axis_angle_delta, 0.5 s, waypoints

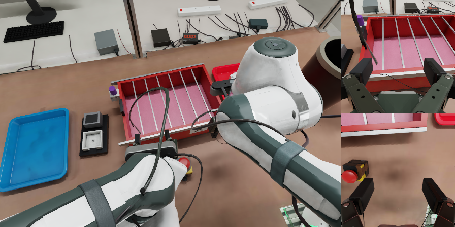R 345 -247 198, -3 -1 -100, -2 -100 1, 82. L 392 4 210, 88 -7 -47, -7 -100 2, 83. Camera 143 -7 790, 47 -10 -88, -22 -98 -1

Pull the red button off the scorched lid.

right position: -4.2 14.8 -7.2; rotation: 0.17 -0.42 -0.89 3.7; gripper: 8.3
left position: -14.5 -7.1 -7.2; rotation: 0.04 -1.00 -0.06 9.8
